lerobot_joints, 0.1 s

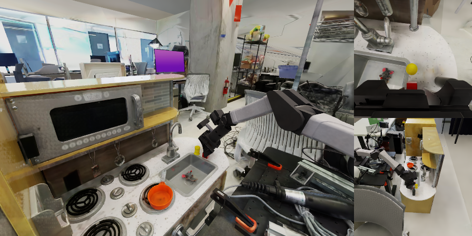R joints -20 172 137 -24 -18 -27, 582 -173 25, 56 13 -82, 21 -98 -1, 55. Camera 228 402 481, 67 -64 -36, -69 -73 2
{"j1.pos": -19.9, "j2.pos": 172.1, "j3.pos": 137.0, "j4.pos": -24.4, "j5.pos": -18.3, "j6.pos": -27.0, "grip.pos": 74}

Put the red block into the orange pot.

{"j1.pos": -18.9, "j2.pos": 171.8, "j3.pos": 136.5, "j4.pos": -23.9, "j5.pos": -17.0, "j6.pos": -25.8, "grip.pos": 63}
